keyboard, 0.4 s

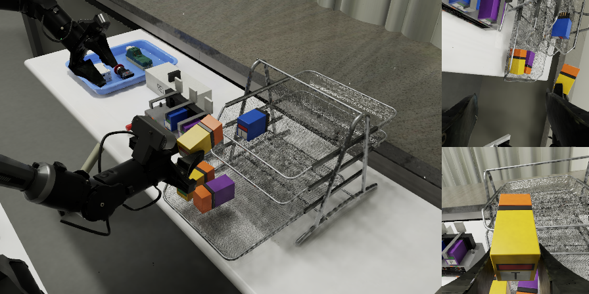R -54 492 638, 67 13 73, 72 12 -68, 36. L -254 457 875, 68 62 -39, 53 -79 -31, 69. Camera 704, 0 61 79, 100 -1 0

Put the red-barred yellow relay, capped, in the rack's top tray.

R> d37 r1 s26 k3 e3 l3 x16
